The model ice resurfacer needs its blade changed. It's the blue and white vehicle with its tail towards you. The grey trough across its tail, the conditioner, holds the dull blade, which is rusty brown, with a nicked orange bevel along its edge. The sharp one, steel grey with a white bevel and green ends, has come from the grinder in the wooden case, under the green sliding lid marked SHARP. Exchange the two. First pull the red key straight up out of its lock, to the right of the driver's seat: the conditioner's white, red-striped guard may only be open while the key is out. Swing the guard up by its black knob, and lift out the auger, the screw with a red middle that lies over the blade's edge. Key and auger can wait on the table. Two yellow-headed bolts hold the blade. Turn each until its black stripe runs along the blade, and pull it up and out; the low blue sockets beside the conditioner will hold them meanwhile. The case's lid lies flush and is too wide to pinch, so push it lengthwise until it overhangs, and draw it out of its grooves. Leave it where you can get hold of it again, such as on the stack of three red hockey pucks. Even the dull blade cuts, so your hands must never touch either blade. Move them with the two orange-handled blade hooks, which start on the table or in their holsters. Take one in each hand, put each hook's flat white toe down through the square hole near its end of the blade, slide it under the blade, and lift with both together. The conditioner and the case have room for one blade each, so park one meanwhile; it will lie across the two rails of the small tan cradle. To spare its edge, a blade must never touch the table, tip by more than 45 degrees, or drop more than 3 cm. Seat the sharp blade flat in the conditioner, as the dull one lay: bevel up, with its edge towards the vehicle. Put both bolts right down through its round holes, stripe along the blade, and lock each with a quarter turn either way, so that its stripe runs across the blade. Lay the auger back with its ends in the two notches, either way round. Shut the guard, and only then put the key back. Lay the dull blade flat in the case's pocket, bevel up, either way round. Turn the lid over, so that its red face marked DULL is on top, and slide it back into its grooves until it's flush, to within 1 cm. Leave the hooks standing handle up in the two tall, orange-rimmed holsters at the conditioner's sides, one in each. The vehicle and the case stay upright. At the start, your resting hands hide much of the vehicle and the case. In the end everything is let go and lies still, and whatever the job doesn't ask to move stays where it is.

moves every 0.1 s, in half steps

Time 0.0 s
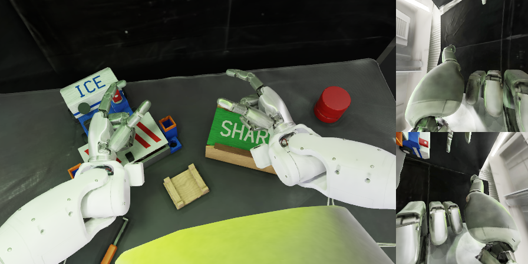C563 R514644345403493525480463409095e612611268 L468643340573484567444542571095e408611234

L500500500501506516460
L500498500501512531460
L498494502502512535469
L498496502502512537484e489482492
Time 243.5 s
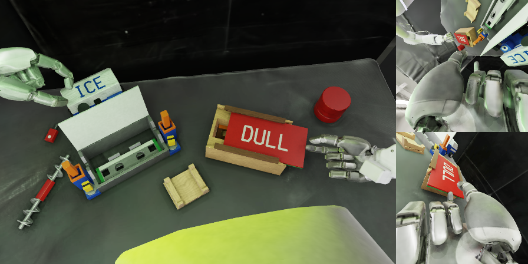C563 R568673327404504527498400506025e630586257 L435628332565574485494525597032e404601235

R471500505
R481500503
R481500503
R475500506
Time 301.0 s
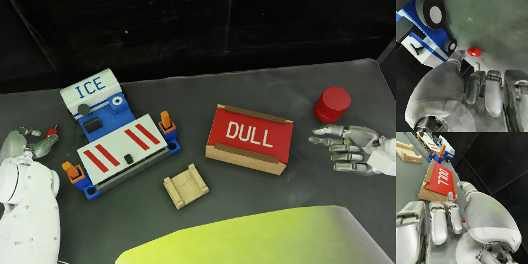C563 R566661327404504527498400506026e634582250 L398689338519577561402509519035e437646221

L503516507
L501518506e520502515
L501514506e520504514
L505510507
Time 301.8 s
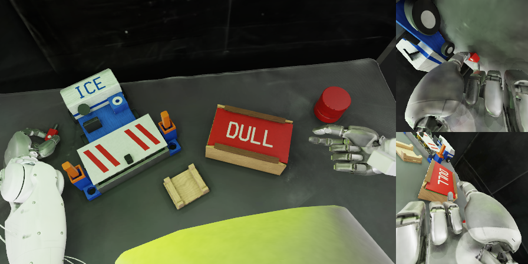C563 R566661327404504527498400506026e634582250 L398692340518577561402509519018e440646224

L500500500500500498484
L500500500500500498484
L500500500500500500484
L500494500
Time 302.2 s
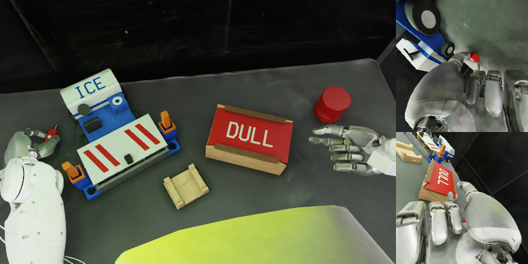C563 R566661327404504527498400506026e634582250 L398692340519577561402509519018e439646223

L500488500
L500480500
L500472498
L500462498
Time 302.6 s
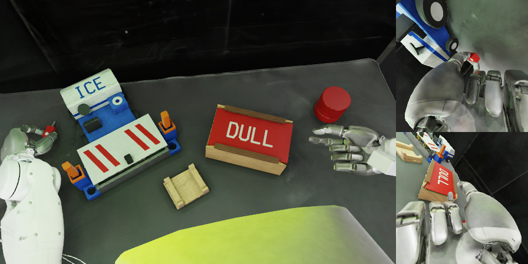C563 R566661327404504527498400506026e634582250 L399688340519577561402509519018e439647223

L498458500e512504500
L499462508496512510490e499498506
L505468517494524521490
L501466518494528525490
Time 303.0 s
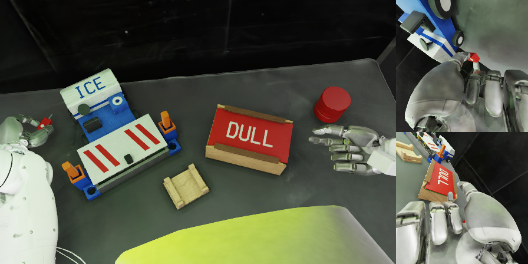C563 R566661327404504527498400506026e634582250 L399680342518580558404502527018e438646223

L501466516494528525490
L499466516494528525490
L499468518494528523490
L499468518494528525490e446464507
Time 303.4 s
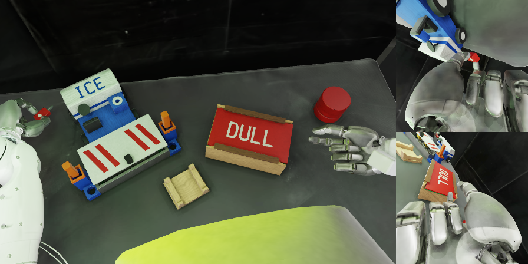C563 R566661327404504527498400506026e634582250 L400672346514586549415485551018e429640225

L501466516494528525490e442458506
L495464515494526525490
L499466518494528525490
L501468518494528525490
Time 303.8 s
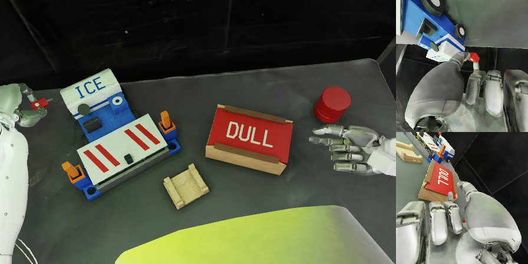C563 R566661327404504527498400506026e634582250 L400666349507590543430474566018e421633227

L499466518494528523490e459448515
L499466518494528523490e457442517
L495464517496526526490
L501464518494528525490
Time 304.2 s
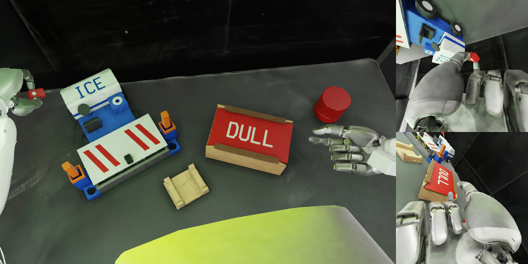C563 R566661327404504527498400506026e634582250 L400658353497593537455466582018e413622232

L501466518494528525490
L501466518494528525490e480446523
L501466518494528523490e482442525
L495460519496526526490
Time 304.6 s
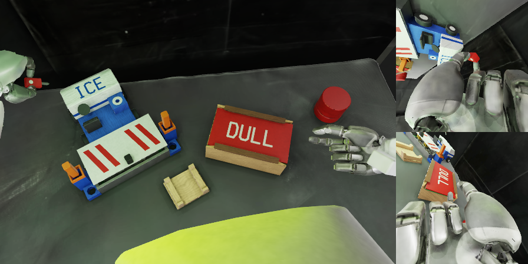C563 R566661327404504527498400506026e634582250 L400651357487593534480464591018e411612237

L501464518494528525490
L504480511496516511490
L501492504
Le494490499
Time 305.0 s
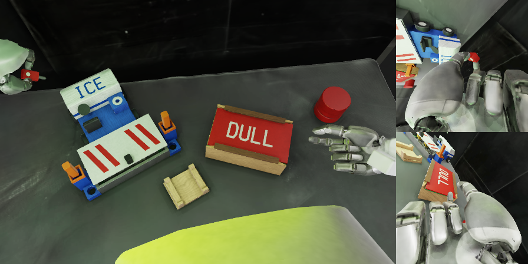C563 R566661327404504527498400506026e634582250 L400648359483593533492465593018e411608241

Le494490499
hold
hold
hold
L506500503502502502490e500500500
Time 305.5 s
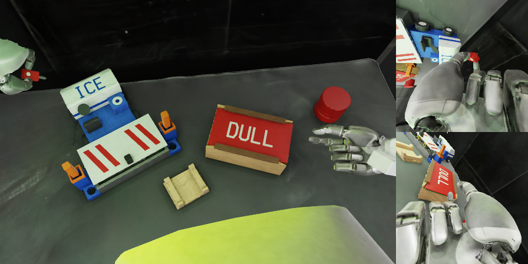C563 R566661327404504527498400506026e634582250 L400648359483593533492465593018e410607241

L519498507501504504490e501498504
L538498515501508506490e504494511
L557498522503514509490e509490518
L573496526504518513490e511486520
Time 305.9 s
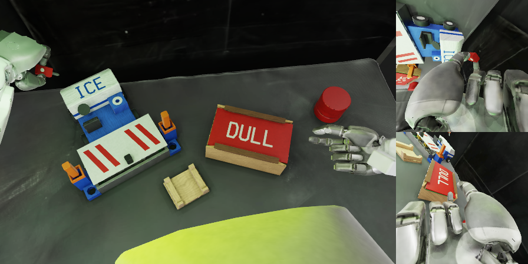C563 R566661327404504527498400506026e634582250 L408648362481592535499464593018e411606243

L584496528506520515490e514482525
L595498526505524517490e516478527
L602500523505526519490e517474529
L606502518505528521490e519470530
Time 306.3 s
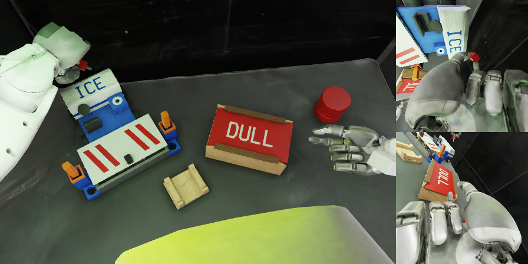C563 R566661327404504527498400506026e634582250 L431648368475586543524462589018e415600249

L606506512506528523490e521466530
L597510504506528523490e522464528
L588516497504530525490e522460528
L576520493504528527490e524458526
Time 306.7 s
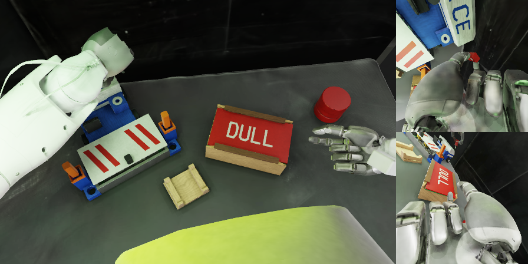C563 R566661327404504527498400506026e634582250 L449651369470581551546465582018e419593254

L561522486504526527490e524456524
L544524481502524525490e523454520
L524524480502522525490e521454518
L508524479502520527490e522456514
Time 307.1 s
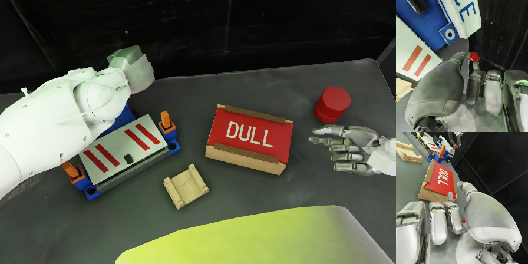C563 R566661327404504527498400506026e634582250 L458656365465573559566475570018e424583259

L493520479500516526490e520456512
L481516481500512522490e519458509
L471512481501510520490e517462505
L466508482499508518490e515466505
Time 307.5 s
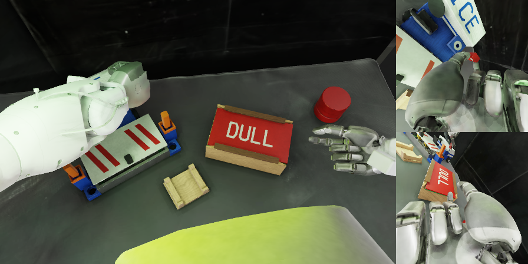C563 R566661327404504527498400506026e634582250 L453661360458566563577489563018e428574261

L466504486499506516490e514470502
L469500491500506514490e512476502
L477500494498504510490e508484501
L489500496e504492501
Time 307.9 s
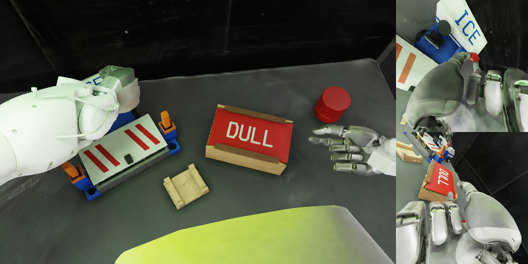C563 R566661327404504527498400506026e634582250 L447661358454562564580497560018e430569261

L496500497e502496500
hold
hold
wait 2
L502502498
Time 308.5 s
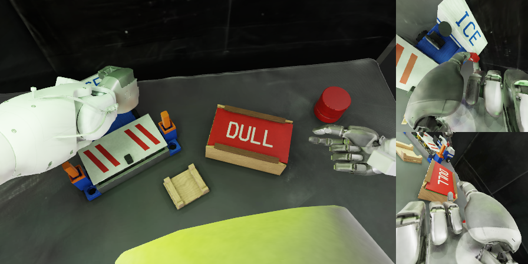C563 R566661327404504527498400506026e634582250 L447661358454562564580497560018e430569261

L503504496498500498490
L501506496496500497490
L499506496e511492504
L500506498e515492507
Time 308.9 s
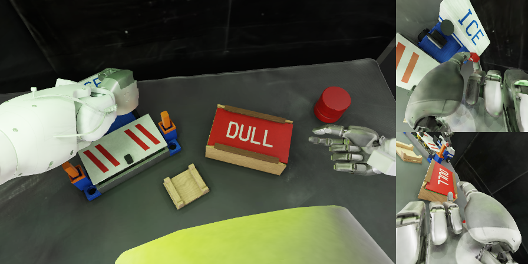C563 R566661327404504527498400506026e634582250 L447662357455564562580497561018e431568261

L502504500
L500506500
L500508500
L500508500
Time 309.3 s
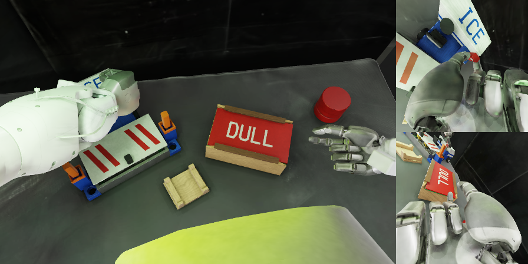C563 R566661327404504527498400506026e634582250 L447663357455564563580497560018e432569262

L500508500
L500508500e513498506
L500506500e513496506
L500506500
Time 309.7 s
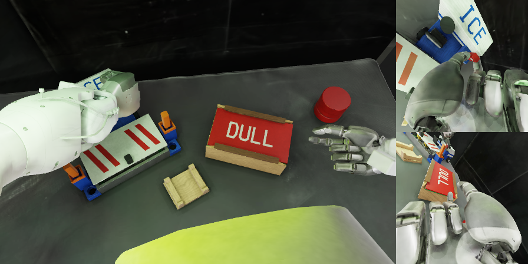C563 R566661327404504527498400506026e634582250 L447665357455564563580497560018e434569263

L500508500
L500508498
L500506498
L500508500
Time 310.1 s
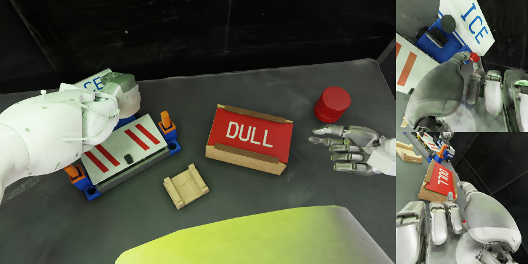C563 R566661327404504527498400506026e634582250 L447666357455564563580497560018e434570263

L500508500
L500508500
L500508500
L500508500
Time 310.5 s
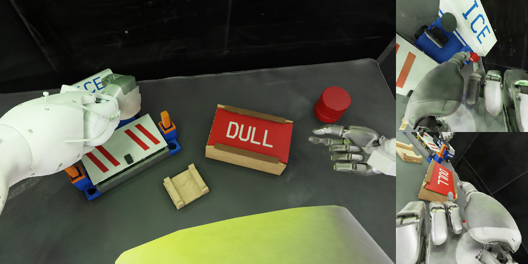C563 R566661327404504527498400506026e634582250 L447668357455564562580497560018e435571264

L500506500
L500504500e510498504
Le510496504
hold
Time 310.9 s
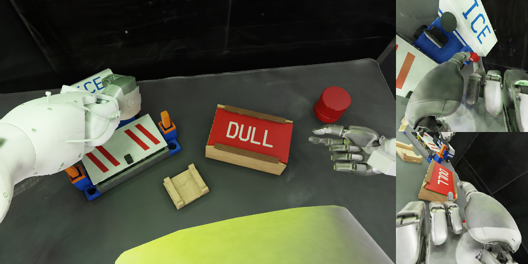C563 R566661327404504527498400506026e634582250 L447668357455564563580497560018e436571264

L500500500
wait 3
L500500500500500500521
L500500500500500500521
L500500500500500500515
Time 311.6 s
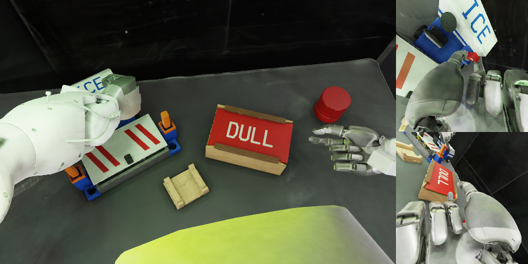C563 R566661327404504527498400506026e634582250 L447668357455564563580497560032e436571264

hold
hold
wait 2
L500496498
L503492496
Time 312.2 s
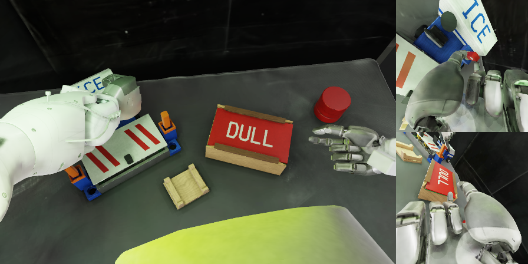C563 R566661327404504527498400506026e634582250 L447668357455564563580497560033e436570264

L503482494
L506474491
L506468489
L508464489
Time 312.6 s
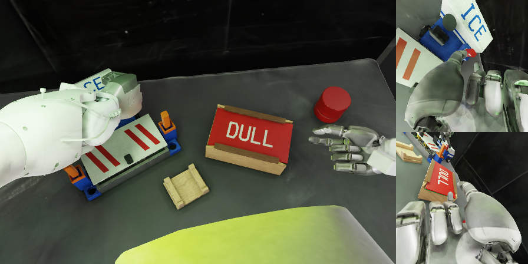C563 R566661327404504527498400506026e634582250 L449662354455564563580497560033e435565262

L505456483
L504448476
L502446476
L502448478
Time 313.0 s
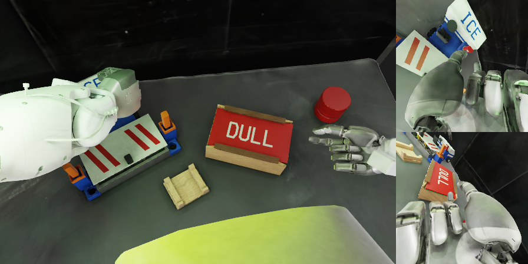C563 R566661327404504527498400506026e634582250 L450651349455564563580497560033e433556257

L500470488
L498492498
hold
hold
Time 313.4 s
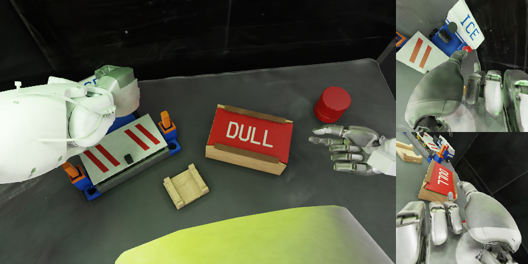C563 R566661327404504527498400506026e634582250 L450649348455564563580497560033e432553256

hold
hold
hold
hold
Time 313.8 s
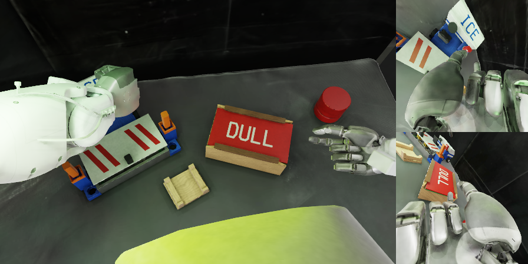C563 R566661327404504527498400506026e634582250 L450649348455564563580497560033e432553256

hold
hold
hold
hold
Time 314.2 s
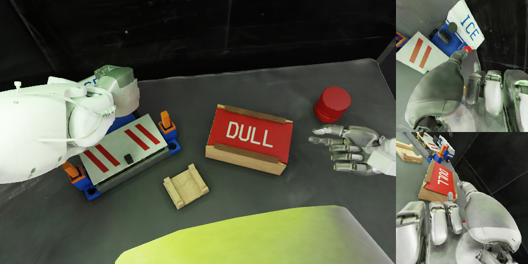C563 R566661327404504527498400506026e634582250 L450649348455564563580497560033e432553256

hold
hold
hold
hold
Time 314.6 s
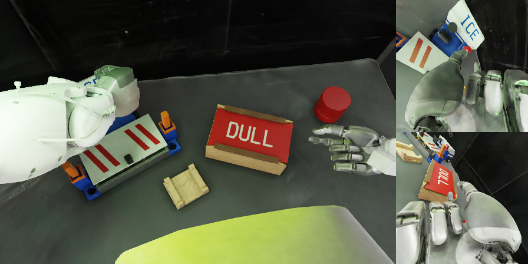C563 R566661327404504527498400506026e634582250 L450649348455564563580497560033e432553256

done
